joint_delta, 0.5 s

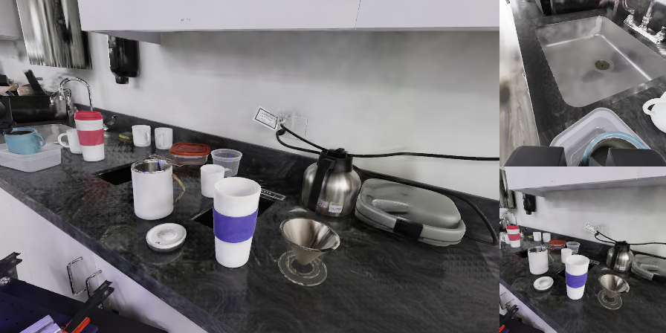R joints 62 136 131 -24 -1 -2, 305 574 113, 39 78 -48, 90 -44 2, 8. Camera 20 -492 348, 83 45 -34, 50 -86 8

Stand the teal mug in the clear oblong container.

R501562588462504506492
